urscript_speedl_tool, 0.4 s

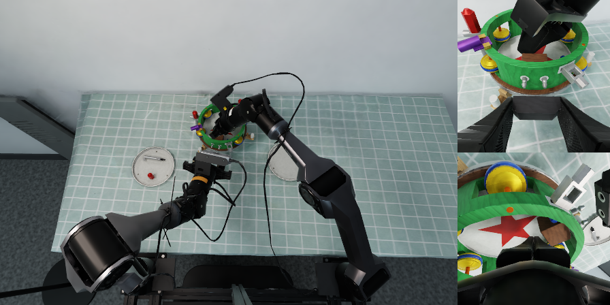R -38 747 400, -48 86 16, -63 -21 -75, 0. L -49 745 301, 20 53 83, 97 -1 -24, 45. Camera 851, 0 92 39, 100 0 0

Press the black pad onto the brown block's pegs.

speedl(in_tool([0.000, 0.002, 0.000, 0.00, 0.00, 0.00]), a=5) # right
rq_move(255) # right
speedl(in_tool([0.000, 0.000, 0.000, 0.00, 0.00, 0.00]), a=5) # left
rq_move(254) # left
